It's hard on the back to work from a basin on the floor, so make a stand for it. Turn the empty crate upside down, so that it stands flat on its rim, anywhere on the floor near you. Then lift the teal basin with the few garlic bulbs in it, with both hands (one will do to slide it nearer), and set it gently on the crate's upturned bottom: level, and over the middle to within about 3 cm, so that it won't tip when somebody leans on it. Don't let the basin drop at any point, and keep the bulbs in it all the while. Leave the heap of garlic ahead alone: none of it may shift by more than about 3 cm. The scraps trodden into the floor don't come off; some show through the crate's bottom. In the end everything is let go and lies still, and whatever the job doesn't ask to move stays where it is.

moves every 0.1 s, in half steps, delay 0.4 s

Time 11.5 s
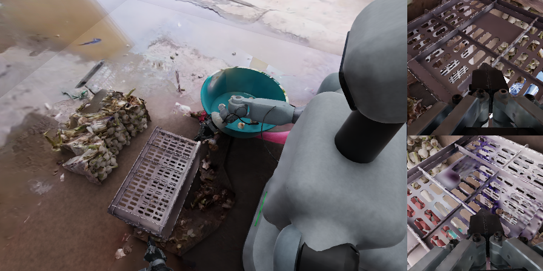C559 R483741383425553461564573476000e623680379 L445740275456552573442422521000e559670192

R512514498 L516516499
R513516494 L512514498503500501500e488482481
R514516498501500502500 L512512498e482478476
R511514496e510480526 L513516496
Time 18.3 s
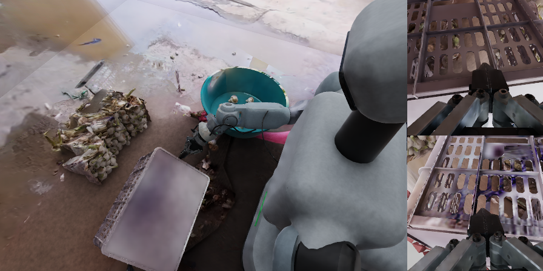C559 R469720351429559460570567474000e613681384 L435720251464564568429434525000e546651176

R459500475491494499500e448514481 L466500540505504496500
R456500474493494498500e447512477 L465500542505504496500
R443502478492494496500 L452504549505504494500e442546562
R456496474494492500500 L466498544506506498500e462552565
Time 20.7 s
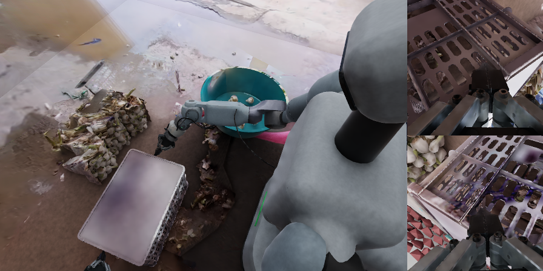C559 R438737362437562454577557471000e576682383 L403738261473568568423443527000e513674208

R508498512 L494494487
R506500506 L496496493
Re501504491 L497496497
R503504497e501506489
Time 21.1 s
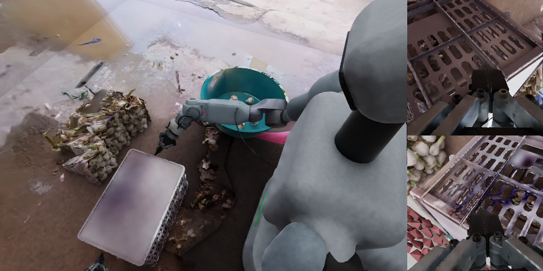C559 R439736364437562454577557471000e576681384 L403737258474568568423443528000e512673207

R501504497
R503504497
R504504499
R504504499
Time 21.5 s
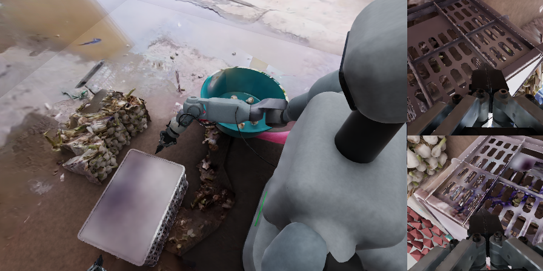C559 R440736366437562454577557471000e577681385 L402737257474568568423443528000e512673207

hold
hold
hold
R505498503503498501540 L500492500499500503540
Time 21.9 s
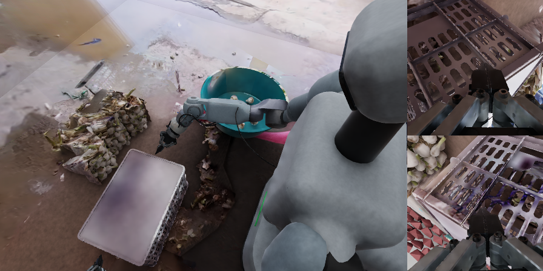C559 R440736365437562454577557471000e577682384 L402736257474568568423443528000e512673207

R510496505503498501540 L500484500499502503540
R524492511504500499540 L500464500497508505540
R536488514506498498538 L500450500496510508540
R545482517508498500526 L497434503493512513527
R551478522509498501514e551504503 L502430506493516513515
R538484513505498503500e536506495 L502450506496512508505
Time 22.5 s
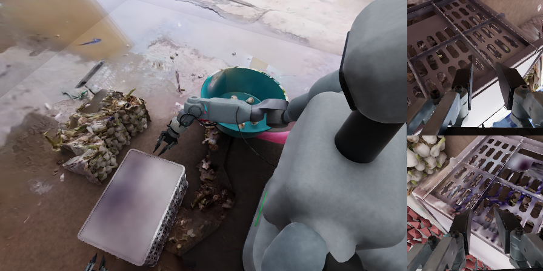C559 R441736366437562454577557473027e578682384 L402735257473568568424442528026e512672207

R540482515504498501500 L506460511496510508500
R553478521508498500500 L515458520495512510500
R560478531511498501500 L520464531493514513500
R561478527511496501500 L525480538495514510500e512490477
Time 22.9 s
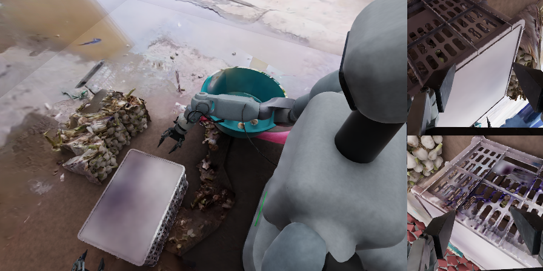C559 R451733370438566457578558477064e587682387 L402722257475569568431438538064e512669202

R558482532511496501500e552492507 L531496547494512508500e514492479
R556484537511496501500e549492503 L534504548494512508500
R556490543510498499500 L537504551496514508500
R555492548510498499500 L535502552496512508500
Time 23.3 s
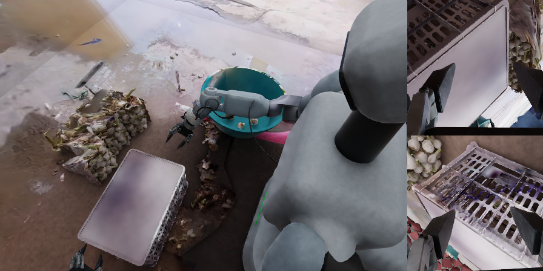C559 R462730375439568460578559482064e597681389 L405714262476570568439435545065e513668200

R554492546511496501500 L533502552496512508500
R554494546511496501500 L536502554496512508500e510494486
R552494546510498499500e545480509 L535502552497512509500e509488481
R552494546510498499500e544480507 L536506549494512508500
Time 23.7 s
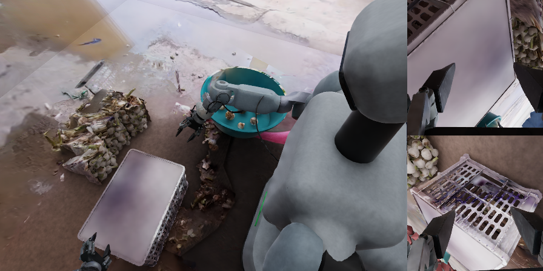C559 R473727383440571464579560488064e607678391 L411714270477571567447433553065e515668198

R552494546511498501500 L537506551496512508500
R553494548511498501500 L536502554496512508500e501490489
R553496548510498499500 L537502551496512508500e497482482
R553494548510498499500 L536502549494514508500
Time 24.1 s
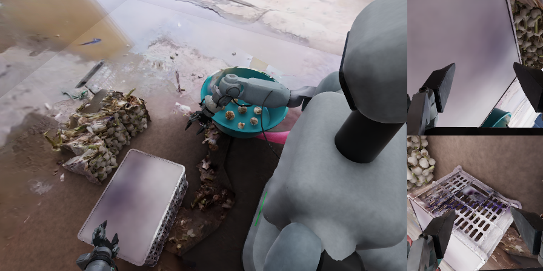C559 R483727391441574467579561494064e616674394 L416714279477571567455432558065e517667197

R552494546509496501500 L537504551496512508500
R552494546509496501500e548446525 L534500554496512508500e491488492
R555496548510498499500e547438529 L536500554496512508500e486480488
R557496547512498498500 L534502548495512510500
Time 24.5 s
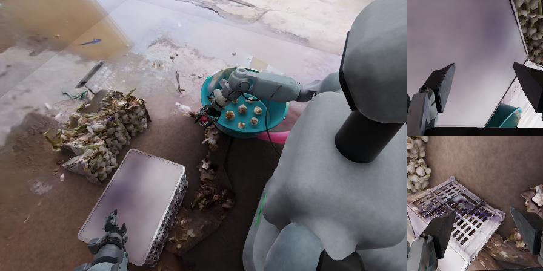C559 R495726402442577472580560501064e626667397 L423714289479572566465432564065e517666195

R554496544510496499500 L537502551497512509500
R554496546510496499500 L536500554498512507500e486494502
R554496550510498499500e539428523 L534498554498512507500e479490500
R555496550510498499500e538418528 L532500549494512508500
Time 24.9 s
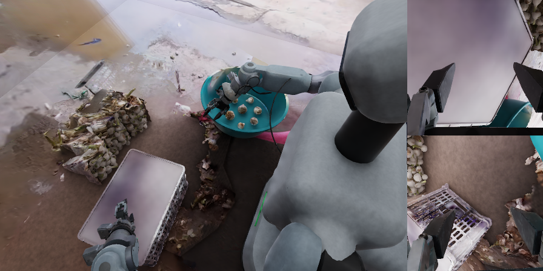C559 R505725411442578476579561507064e635658401 L428715298479573565473432568065e516665194

R558498551510498497500 L535500552496512508500
R559500548510498497500 L536498554499512509500
R556498552510498499500e529442506 L535500552497512509500e482498510
R554496550511498501500e526434509 L536500554496512508500e476496512
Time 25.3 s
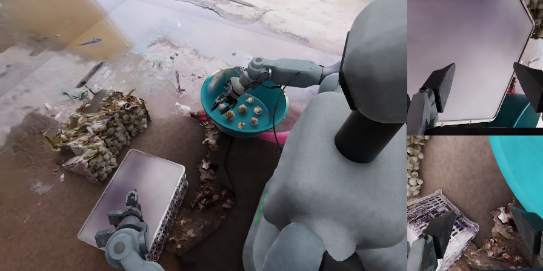C559 R517723421443580481579560514064e643647403 L435715308480574564484433573065e513664195

R558500551512498498500 L535498552496512508500
R559500547510498497500 L535500552496512508500
R554496550508500500500e521464493 L535500552496512508500
R552494553509500501500e518446503 L533498552498512507500
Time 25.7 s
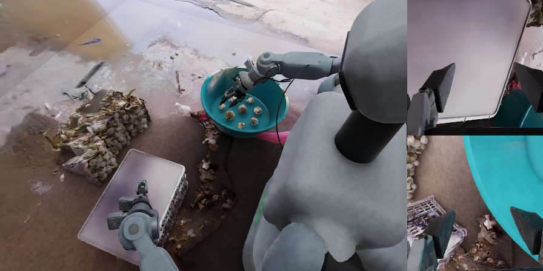C559 R528722431444581486579558520064e650636404 L442716318481575563494435576065e511666198

R558498551510498499500 L535498552499512509500e480504523
R559498548510498497500 L535500552497512509500e478502524
R555496550510498499500e510444505 L535500552496512508500
R556496552510498499500e508448506 L536498554496512508500
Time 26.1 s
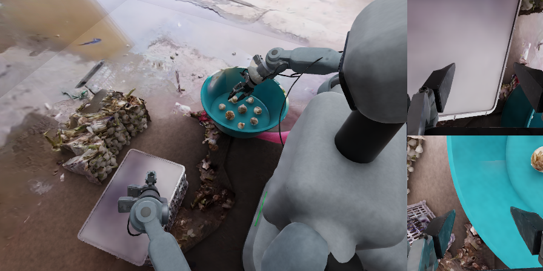C559 R537722439444582490579556525064e654630403 L447716326481576562503437578065e509667203

R560498550510498497500 L535498552496512508500
R558498551510498499500 L535498552496512508500
R556496552511498501500 L535498550496512508500e481504533
R558498551510500499500 L537498551498512507500e479502534
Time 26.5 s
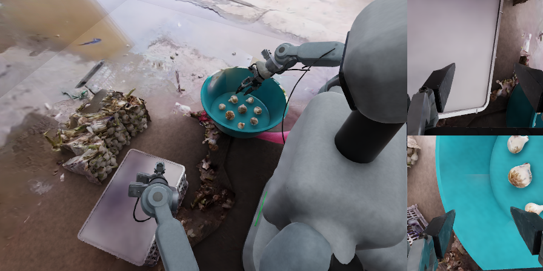C559 R550720450444583496578554532064e657619403 L454716337481577561514441579065e505669209

R556496552510500499500e503470501 L535500550497512509500
R555494550510498499500e499466504 L535502552496512508500
R558498551510498497500 L535500552496512508500
R556496552510498499500 L532500549496512508500
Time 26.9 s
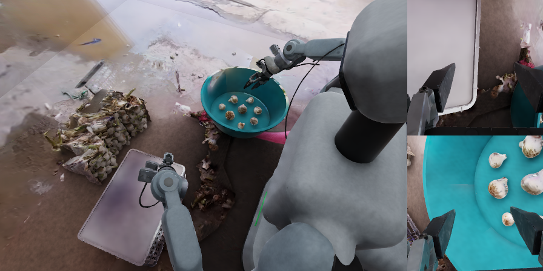C559 R561720460445583501577551538064e659613402 L460716346482578560523444580065e502672216

R557494553511498501500 L535502550496512508500
R559496553511500501500e491468511 L532502549496512508500e480498542
R559496553512500498500e486464515 L536502549496512508500e478496543
R559498548511498496500 L532500549497512509500
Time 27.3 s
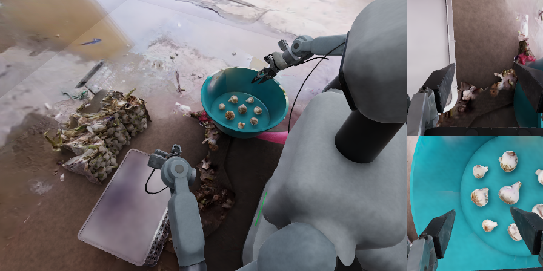C559 R572719469446584505577547543064e659609402 L466716356482579559533448579065e499673225

R558496551510498499500 L534506548496512508500
R556498552510498499500 L531510545494512508500
R555508550510498499500 L527520540494512508500
R554516544510498499500 L526528536496512508500e484492530
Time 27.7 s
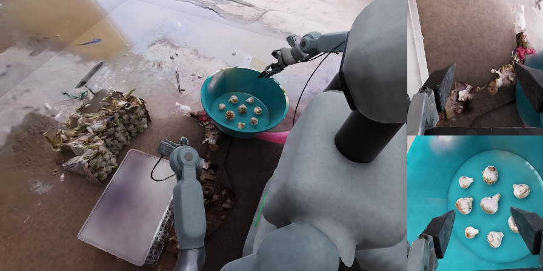C559 R583718479445583511576544548064e658604404 L472716366482579558543453577065e496674233

R551528541510498499500 L522540529496512508500e484490522
R544536539510498499500 L517544526497512509500
R540548534510498499500 L520550523494510508500
R537552530510498499500 L519550521494510508500
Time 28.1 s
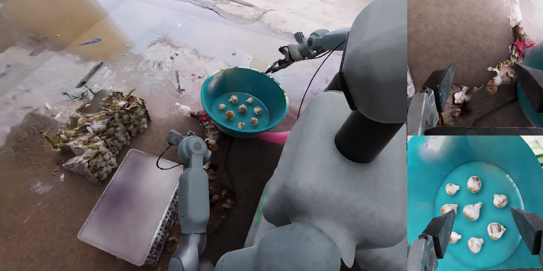C559 R593718488445582516575540553064e656604406 L478719374482580557552458575065e495674242

R527536519505500496500 L513530515497508505500e486488515
R524528517505500496500 L509528510497506503500e481486512
R517528520506498500500 L506526513497506505500
R520530517506498498500 L512530513497506503500
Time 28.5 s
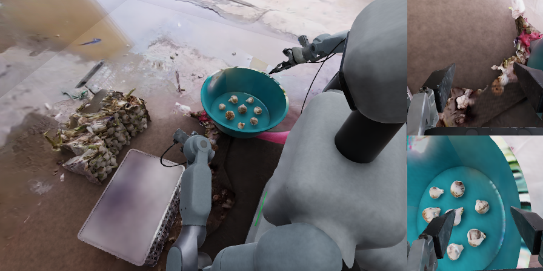C559 R601726495444580521574536557064e650606411 L481728379481581556560464572065e493673246

R515520514e499530498 L509520510
R508514512504498501500e506532492 L507514508499504503500
R506512513 L507512508e486488509
R506510513 L509512510501504502500e484486509
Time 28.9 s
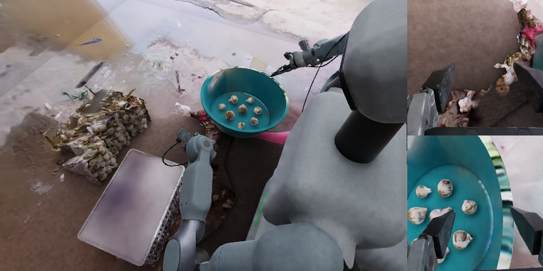C559 R605732498445580523574533559064e645609415 L482733381481581555564467570065e491672249

R506508511503500501500 L504510507
R506508511 L506512505499504503500
R502504508 L506506505
R502504508503502501500 L506506506
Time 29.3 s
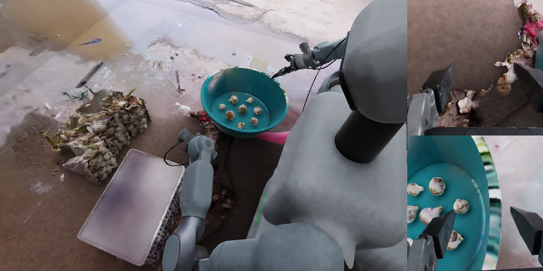C559 R608737500446580524573531561064e645616415 L484737383481581555566469568065e491671251

R502506508504500501500 L507508508501502502500
R504506505 L508506506e492492509
R499500504 L508502504e492492507
R497498503
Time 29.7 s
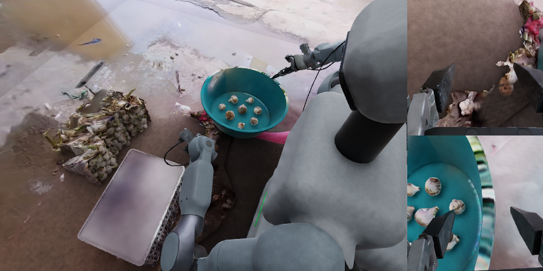C559 R609738501445580525573531561064e645620414 L484739383481581555567470568065e489670252

hold
hold
hold
hold
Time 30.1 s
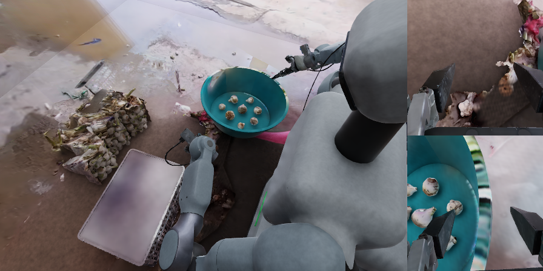C559 R610739502445580526573530561064e645621413 L484739384481581555568471567065e489670253

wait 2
R483520507500500500490
R466538513500500500490
R470528512501502502493
R477522514
R483528512
R478526511
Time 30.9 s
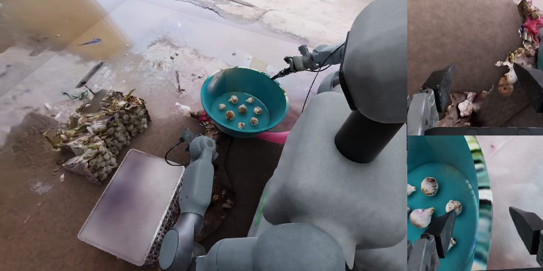C559 R609741502446580526573529562062e645623413 L484739384481581555568471567065e489670253

R483518512
R487514511
R493510504
R495508504
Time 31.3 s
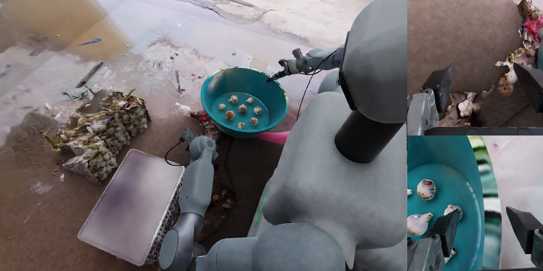C559 R603748504445580526573529562056e641633413 L484739384481581555568471567065e489670253

R495510504
R492512502
R493512504
R493512504
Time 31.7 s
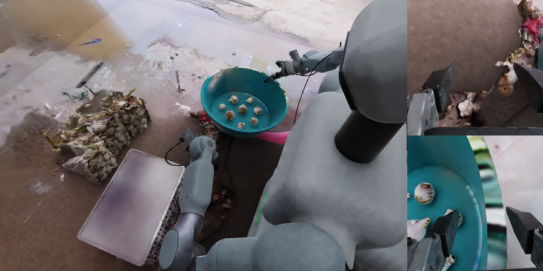C559 R600751506445579527573529562056e637638413 L484739384481581555568471567065e489670253

R497506503
hold
hold
hold
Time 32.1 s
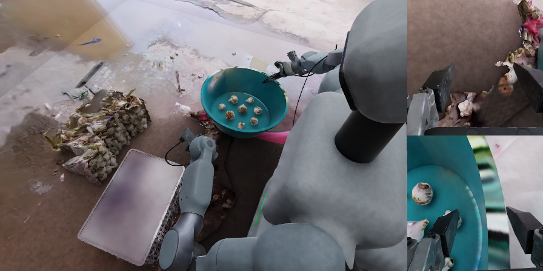C559 R599753506445579527573529562056e635641413 L484739384481581555568471567065e489670253

hold
R499500498498500501460
R499500498500500500460
R500500500500500500460
R500500500500498500474 L498500501
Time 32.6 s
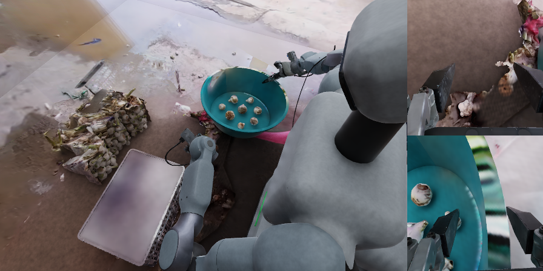C559 R598754507445579527573530562056e634642413 L484739384481581555568471567065e489670253

R501500502500500500487 L497500499
R500500500500500500490
R496496499500500500490 L497500499
R494492500500500500490 L496500499e490490503
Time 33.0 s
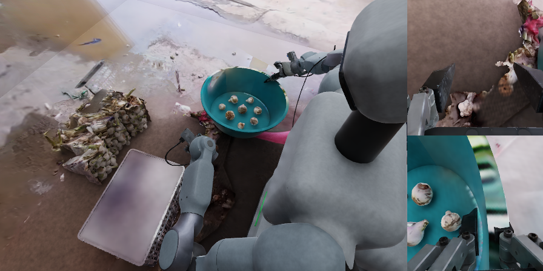C559 R598754506445579526573530562011e634642413 L484739384481581555568471567065e489670253

R484482497 L496500499e488490502
R477474495 L493500498
R469466495
R461462496
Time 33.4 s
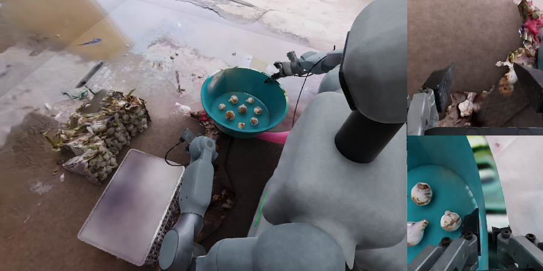C559 R598754507446580526573529561010e634641413 L484740384481581555568471567065e488669253

R455464495500498506491
R450464495500496508491 L497500499
R449470491500496508491
R448474487500494508491
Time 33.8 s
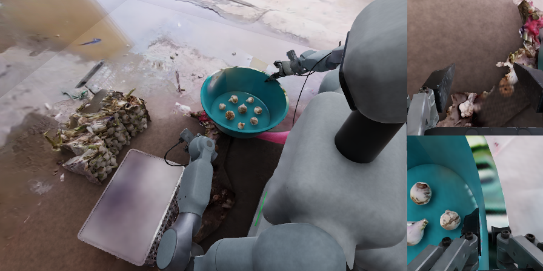C559 R598752506448581527575528560009e638637413 L484739384481581555568471567065e487668253

R448482483499492509491
R447486479497492509491
R449486478497492509491
R449486476499492509491
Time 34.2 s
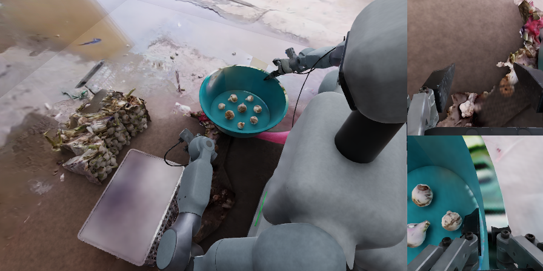C559 R596748506449581528575527560009e640631414 L483739384481581555568471567065e487668253

R451486478499494509491
R452486480498494507491
R450484480498492507491 Le492492502
R450484480499492509491 Le492492502
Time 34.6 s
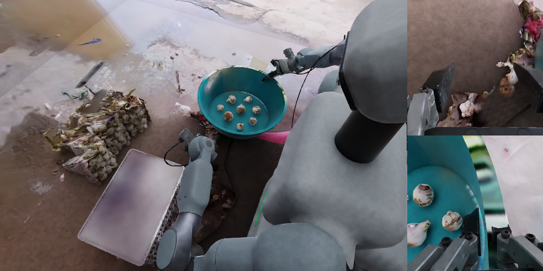C559 R592748504448581527573527562010e641629414 L483739384481581555568471567065e487668253

R451486478499492509491
R451486478497492509490
R451486478497492509490
R451486478499492509490
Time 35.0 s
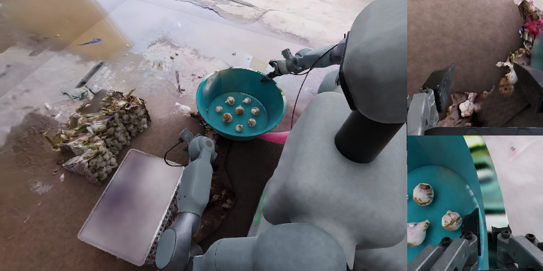C559 R590748502448581526572526564010e641628414 L484739384481581555568471567065e486667253

R448486474499492509490
R450486474496492508490
R450486476496492508490
R451486478498492507490
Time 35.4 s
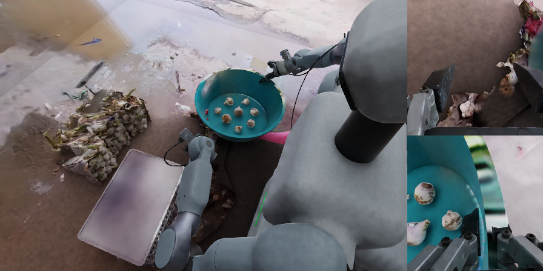C559 R588748500447581525571527565010e641627414 L483739384481581555568471567065e486667253

R453486477498494507490
R452486475499494509490
R452486473497492509490
R450486474497492509490
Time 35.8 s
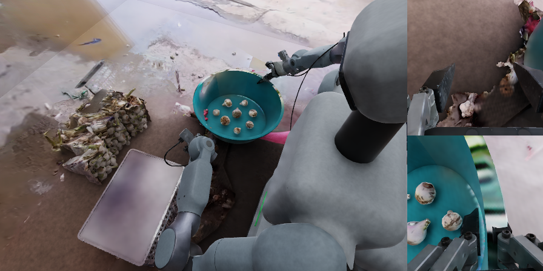C559 R584748497446581523569527567010e641626415 L483739384481581555568471567065e486667253

R450486476498492507490
R450486474498492507490
R452486473496492508490
R452486473497494509490e503502497 Le492492502
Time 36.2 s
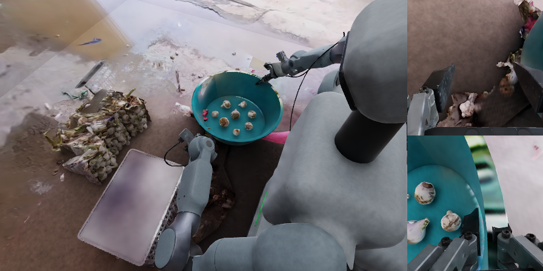C559 R581748495446581522568527568010e642625415 L483739384481581555568471567065e486667253

R452486475497494509490 Le492492502
R452486473497496509490
R451488471498496507490
R451486471498496507490
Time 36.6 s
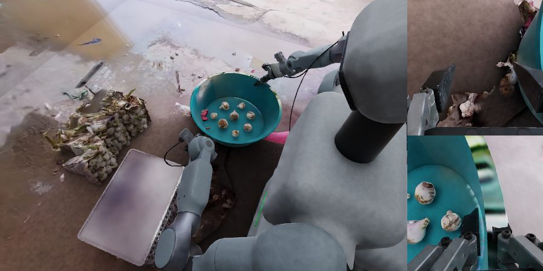C559 R578748493446581521566526570010e641624415 L484739384481581555568471567065e486667253

R449484472497496509490
R449484472497496509491
R452486473496496508491
R450484474496494508491
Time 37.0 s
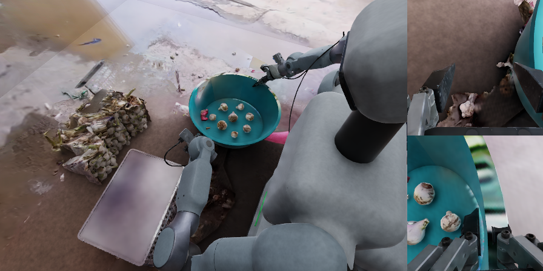C559 R576748491446581521566526570010e642624415 L483739384481581555568471567065e485666253

R449484472497494509491
R449484472499496509491
R449484472499496509491
R449484472496496508492
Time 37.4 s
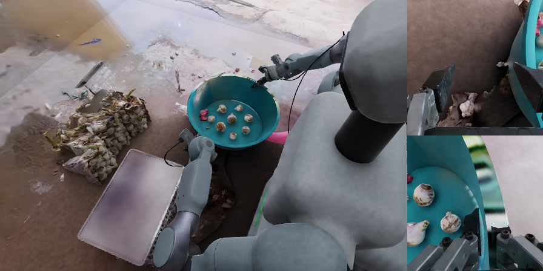C559 R574748489446581521567526570009e642623415 L484739384481581555568471567065e485666253

R449484472496496508492
R449484472497496509492
R449482472497496509492
R449482472497496509492
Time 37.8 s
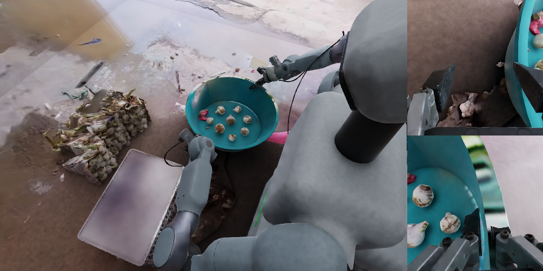C559 R570748486446581521566526570008e642622415 L483739384481581555568471567065e485666253

R448482474497496509492
R448482474499496509492
R446482475499496509492
R445480473497496509492 Le492492502
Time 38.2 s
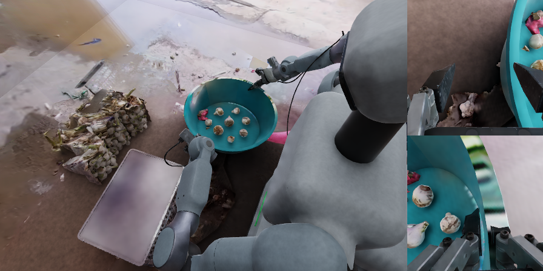C559 R568748484446582521566526570008e642621415 L483739384481581555568471567065e485666253

R448482474497496509492 Le492492502
R448482474497498509492
R448480474499498509492
R445480473499496509492
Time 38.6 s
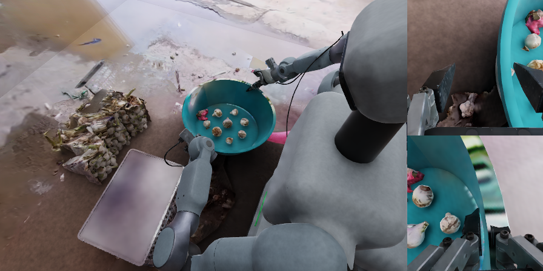C559 R565748481446581520566526571008e642621415 L484739384481581555568471567065e485666253

R447480473497496509492e505508494
R448482474497496509492e505508494
R448482474499496509492
R448480474499496509492
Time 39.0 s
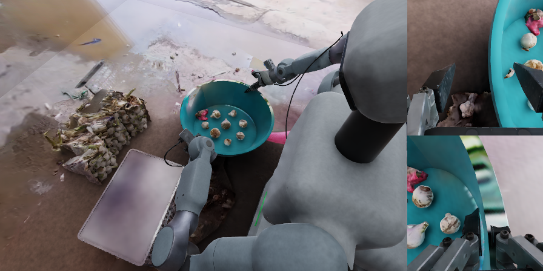C559 R562748479446581521566526570008e643621415 L483739384481581555568471567065e484665253

R450480474497496509492
R452480475497496509492
R464478480499498509492
R472478484499498509492
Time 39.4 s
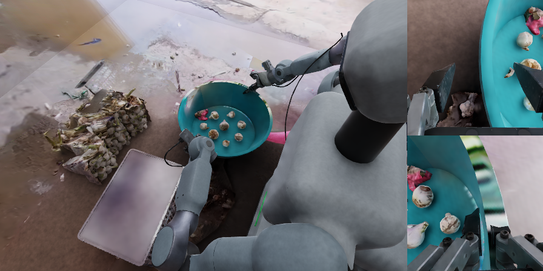C559 R560748477446581520566526570008e643622415 L484739384481581555568471567065e484665253

R477478486496496508492
R476478491498496507492
R479478494499496509492
R484480497499498509491
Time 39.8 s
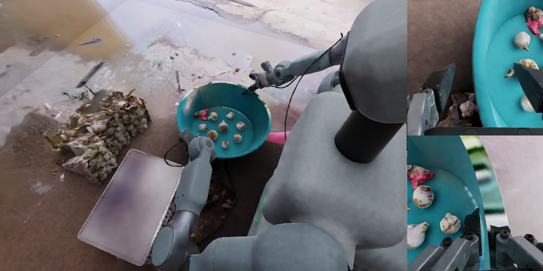C559 R559748475446581521566526570008e643621415 L483739384481581555568471567065e484665253

R485480498500498506491
R480480502500498506490
R474480504500498506490
R475480506502498506490
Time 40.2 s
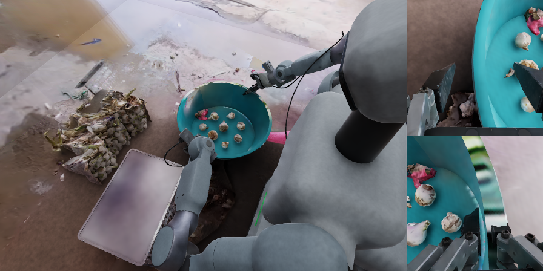C559 R560748474445581519565528570010e644620415 L483739384481581555568471567065e484665253

R475480506502498506490
R475480506502498506490
R478482505502498506490
R482488503
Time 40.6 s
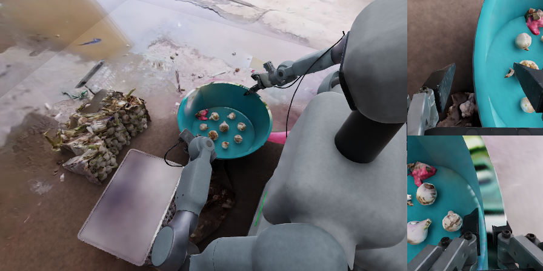C559 R561748473445581519565528570011e644619415 L483739384481581555568471567065e484665253

R490494501
hold
hold
hold
